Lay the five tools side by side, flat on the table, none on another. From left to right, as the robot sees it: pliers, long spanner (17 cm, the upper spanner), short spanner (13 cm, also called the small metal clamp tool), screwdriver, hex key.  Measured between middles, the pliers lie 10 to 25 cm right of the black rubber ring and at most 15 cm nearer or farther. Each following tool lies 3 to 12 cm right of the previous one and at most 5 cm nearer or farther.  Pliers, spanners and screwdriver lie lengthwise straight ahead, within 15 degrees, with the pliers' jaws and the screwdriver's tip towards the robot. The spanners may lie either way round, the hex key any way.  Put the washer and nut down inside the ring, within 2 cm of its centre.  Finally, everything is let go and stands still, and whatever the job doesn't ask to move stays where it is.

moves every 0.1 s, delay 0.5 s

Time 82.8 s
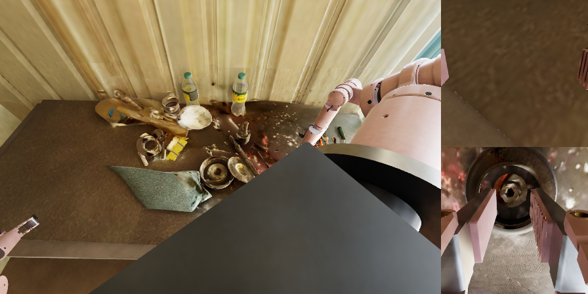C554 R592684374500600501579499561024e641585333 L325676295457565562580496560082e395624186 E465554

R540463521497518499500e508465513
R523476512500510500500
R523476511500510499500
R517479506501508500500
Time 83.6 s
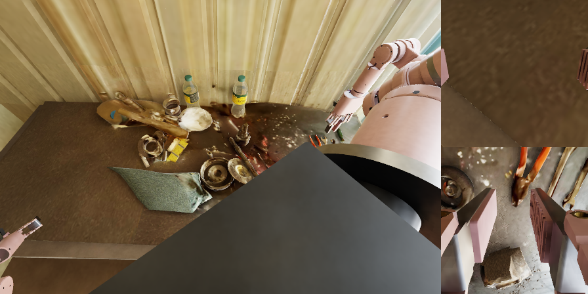C554 R624656383501600499598499521024e650571326 L328678293457566562581497559082e398620186 E465554

R510488504500505500500 L501508500
R502495501 L502507500
L501508500
L501507500
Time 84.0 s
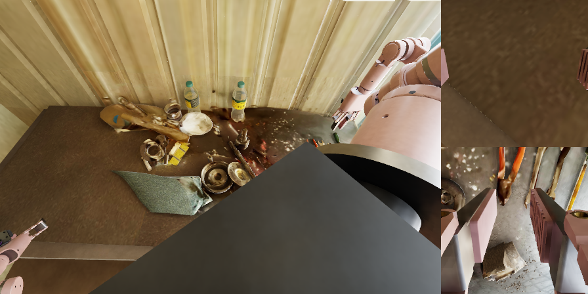C554 R626658389501600501599499513024e649570329 L325686293456566562580497560082e398622187 E465554

L501505500
L500503500
hold
hold
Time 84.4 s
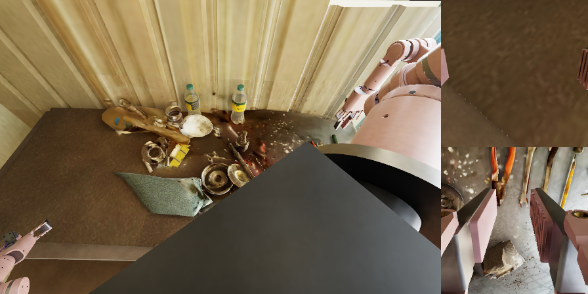C555 R631658387501600501600499508024e650570325 L327691291457566562580497559082e399622186 E465554

hold
hold
hold
hold
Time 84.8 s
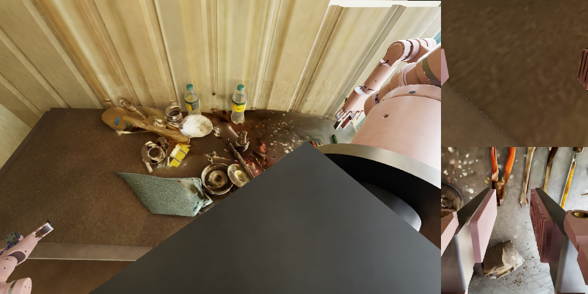C555 R631658387501600501600499507024e650570325 L327692291457566562580497559082e399622186 E465554

hold
hold
hold
hold
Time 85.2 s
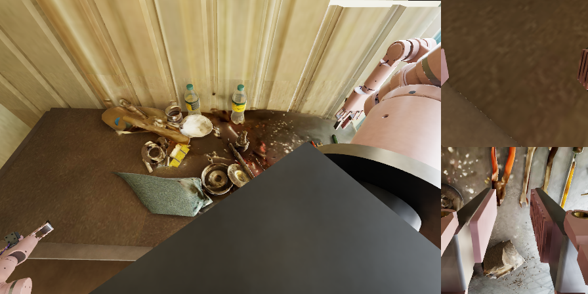C555 R631658387501600501600499507024e650570325 L327692291457566562580497559082e399622186 E465554

hold
hold
hold
hold
